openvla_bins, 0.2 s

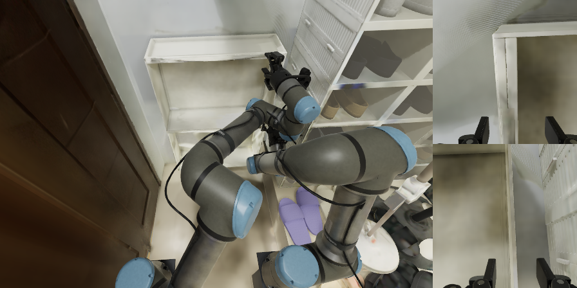R 290 -156 1024, -5 -95 30, 100 -4 4, 44. L 200 -329 797, -26 -75 61, -1 63 78, 60. Camera 1190, -2 -63 -78

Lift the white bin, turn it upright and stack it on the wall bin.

129 144 115 128 128 128 132 129 144 114 128 128 128 174
